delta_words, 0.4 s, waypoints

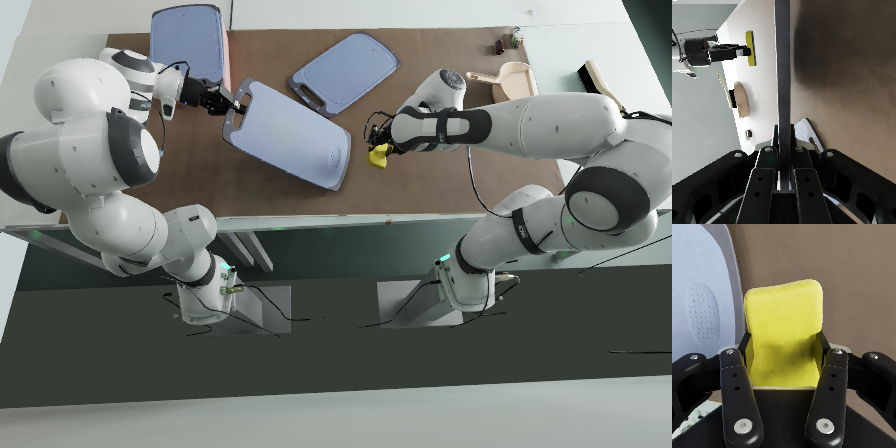R 140 956 611, -38 92 4, 91 38 -14, 51. L -263 851 682, 88 47 -3, -47 88 10, 8. Camera 1041, 1 93 36, 100 -1 0

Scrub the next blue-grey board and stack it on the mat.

R right 99 up 16 away 58 ccw 2 tipright 1 close 40 L right 3 up 122 away 4 tipaway 7 cw 28 tipleft 14 close 8
